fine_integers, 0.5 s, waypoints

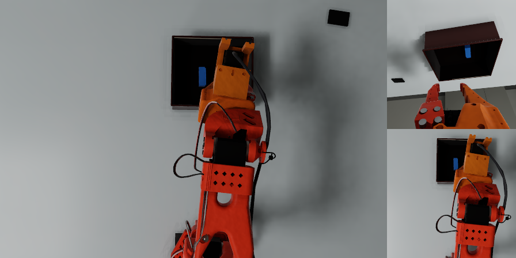R 256 -33 115, 56 -6 -83, 16 99 4, 30. Camera 180 23 604, 3 -1 -100, 1 -100 1
25644,-3255,11466,2176,25339,-118,3037

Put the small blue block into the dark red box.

done
